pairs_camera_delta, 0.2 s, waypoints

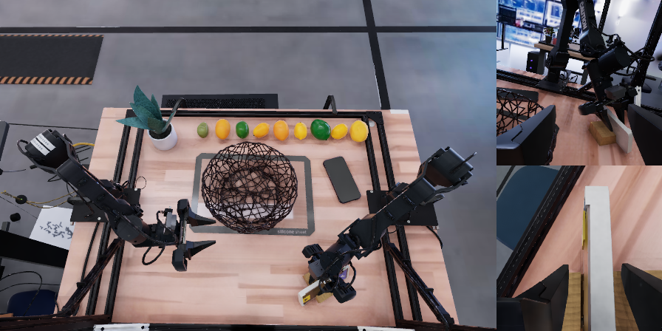R 202 358 906, -36 80 48, -46 -60 66, 37. L -95 172 790, 100 -5 3, 6 79 -62, 52. Camera 1038, 0 -41 -91

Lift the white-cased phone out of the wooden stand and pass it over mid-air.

R: position x=-2 y=+3 z=+2 rotation rx=-0.2 ry=-0.1 rz=+0.0 grip=-1 | L: position x=+9 y=+9 z=-8 rotation rx=-0.1 ry=-0.4 rz=-0.9 grip=-1
